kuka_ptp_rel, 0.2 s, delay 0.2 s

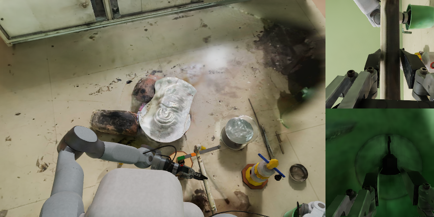R joints -82 49 56 53 117 -23 55, 117 -732 35, -4 -17 -98, -97 26 0, 31. L joints 3 -76 98 -71 44 -16 -51, 256 -228 281, -27 -96 0, 0 0 -100, 26. Camera -7 -37 1476, 45 1 -89, 5 -100 2

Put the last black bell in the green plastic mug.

R: PTP_REL {A1 -0.89, A2 -0.11, A3 0.79, A4 1.60, A5 0.66, A6 0.10, A7 1.26}
R: GRIP(35.8)
L: GRIP(0.0)
